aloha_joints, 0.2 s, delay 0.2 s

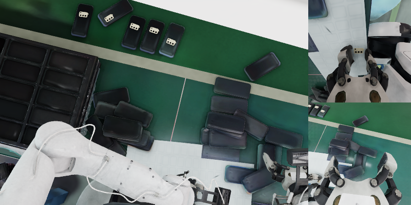R joints -121 -61 122 -133 -45 -16 49, 354 -349 163, 78 22 -58, 27 -96 0, 120. L joints 33 -88 9 -99 42 11 -67, 166 -142 14, 0 -33 -94, -100 -3 0, 34. Camera 237 2 1148, 17 4 -99, 24 -97 0
[0.571, -1.532, 0.161, -1.720, 0.742, 0.198, -1.161, 0.29, -2.104, -1.058, 2.137, -2.320, -0.787, -0.272, 0.858, 1.00]

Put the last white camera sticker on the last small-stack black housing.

[0.560, -1.534, 0.174, -1.720, 0.734, 0.207, -1.154, 0.17, -2.104, -1.058, 2.137, -2.320, -0.787, -0.272, 0.858, 1.00]
